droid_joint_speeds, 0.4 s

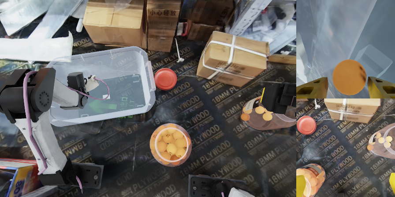R joints -14 78 98 -83 -5 -11, 276 -322 481, 45 -2 -89, -2 -100 1, 94. L joints 8 137 46 40 -23 69, 396 395 53, 51 48 -72, -58 -42 -69, 46. Camera 142 0 844, 26 3 -96, 10 -100 0

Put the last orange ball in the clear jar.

[0.00, 0.00, 0.00, 0.00, 0.00, 0.00, 0.00, 0.00, 0.02, 0.01, 0.02, 0.00, 0.00, 0.52]
